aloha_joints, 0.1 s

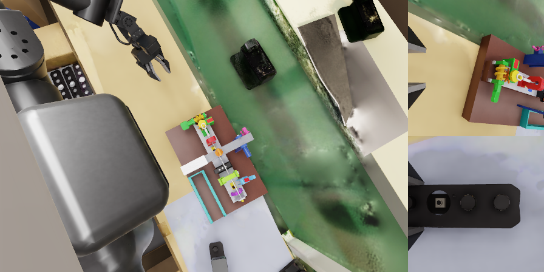R joints -23 -91 95 -126 -24 36 3, 79 -403 41, 0 4 -100, 95 -33 -1, 50. L joints -62 96 -113 -113 30 -7 -29, 239 334 151, 17 -59 -79, -96 -27 0, 38. Camera 192 -67 973, 8 16 -98, 88 -48 0
[-1.088, 1.680, -1.976, -1.969, 0.521, -0.118, -0.506, 0.36, -0.405, -1.597, 1.661, -2.206, -0.412, 0.627, 0.054, 0.47]

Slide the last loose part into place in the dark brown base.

[-1.088, 1.680, -1.976, -1.969, 0.521, -0.118, -0.506, 0.36, -0.456, -1.568, 1.600, -2.288, -0.277, 0.753, 0.212, 0.35]
